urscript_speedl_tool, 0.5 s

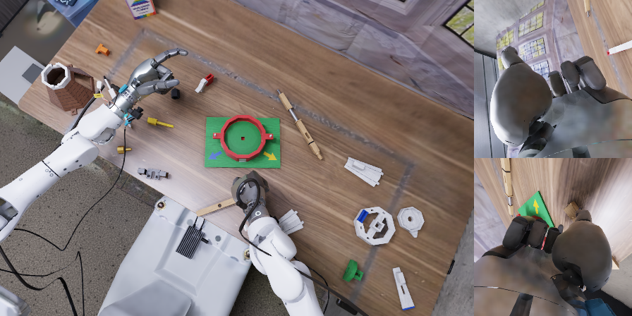R 45 909 105, 34 93 13, 33 1 -94, 44, tips -39 -141 238, -39 -196 240, -13 -152 139, 9 -147 136, 26 -157 126. L -151 735 409, 98 -20 -7, 14 34 93, 95, tips -47 106 241, -49 218 239, -12 144 142, 9 141 144, 23 151 131. Camera 956, 0 97 23, 100 0 0

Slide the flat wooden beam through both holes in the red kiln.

speedl(in_tool([0.001, 0.002, 0.031, 0.00, 0.00, 0.00]), a=5) # right
rq_move(139) # right
set_thumb([0.000, 0.000, 0.000]) # right
set_index([0.000, 0.000, 0.000]) # right
set_middle([0.000, 0.000, 0.000]) # right
set_ring([0.000, 0.000, 0.000]) # right
set_little([0.000, 0.000, 0.000]) # right
speedl(in_tool([0.000, 0.000, 0.000, 0.00, 0.00, 0.00]), a=5) # left
rq_move(0) # left
set_thumb([0.000, 0.000, 0.000]) # left
set_index([0.000, 0.000, 0.000]) # left
set_middle([0.000, 0.000, 0.000]) # left
set_ring([0.000, 0.000, 0.000]) # left
set_little([0.000, 0.000, 0.000]) # left
